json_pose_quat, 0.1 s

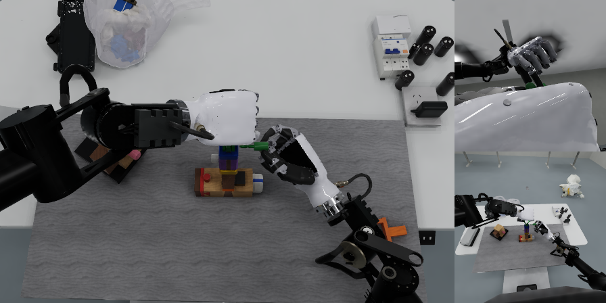R 440 -50 255, 8 65 76, 99 2 -12, 13, tips -55 118 183, -63 158 202, -63 120 151, -83 124 141, -103 129 132. L 459 8 271, 17 1 -99, 3 -100 0, 35, tips 36 110 188, 38 181 198, 43 127 147, 64 131 139, 85 135 132. Camera 150 3 977, 36 1 -93, 2 -100 0
{"right": {"position": [0.440, -0.050, 0.255], "rotation": [0.683, -0.282, -0.204, -0.643], "gripper": 0.013, "thumb": [-0.055, 0.118, 0.183], "index": [-0.063, 0.158, 0.202], "middle": [-0.063, 0.120, 0.151], "ring": [-0.083, 0.124, 0.141], "little": [-0.103, 0.129, 0.132]}, "left": {"position": [0.459, 0.008, 0.271], "rotation": [0.003, -0.996, -0.015, -0.083], "gripper": 0.035, "thumb": [0.036, 0.110, 0.188], "index": [0.038, 0.181, 0.198], "middle": [0.043, 0.127, 0.147], "ring": [0.064, 0.131, 0.139], "little": [0.085, 0.135, 0.132]}}

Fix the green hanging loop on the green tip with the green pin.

{"right": {"position": [0.441, -0.043, 0.255], "rotation": [0.684, -0.282, -0.203, -0.642], "gripper": 0.000}, "left": {"position": [0.461, 0.009, 0.272], "rotation": [0.003, -0.997, -0.015, -0.082], "gripper": 0.000}}
